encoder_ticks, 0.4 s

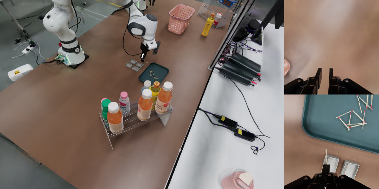R joints 16 22 7 -125 0 141 11, 483 -294 65, -12 2 -99, 22 -97 -4, 1. L joints -58 -9 4 -129 0 125 2, 320 124 292, 4 -7 -100, -80 -60 1, 18. Camera 888 -1139 884, -24 54 -81, 87 49 6
2234,2301,2132,631,2049,3649,2174,1,1389,1945,2098,575,2049,3466,2069,18

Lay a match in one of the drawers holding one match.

2266,2290,2111,574,2075,3672,2348,0,1389,1945,2098,575,2049,3466,2069,18
